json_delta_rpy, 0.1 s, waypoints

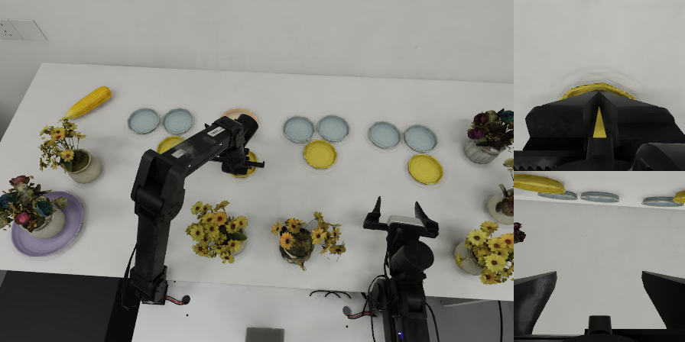R 239 -332 124, 98 -14 -12, 14 99 -7, 88. L 359 107 16, 4 -2 -100, 11 99 -2, 0. Camera -87 22 889, 46 2 -89, 5 -100 0

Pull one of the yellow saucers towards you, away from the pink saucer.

{"right": {"position": {"x": 0.0, "y": 0.0, "z": 0.1}}, "left": {"position": {"x": -46.7, "y": -1.2, "z": 0.9}, "rotation": {"roll": 0.1, "pitch": -0.2, "yaw": 0.1}}}
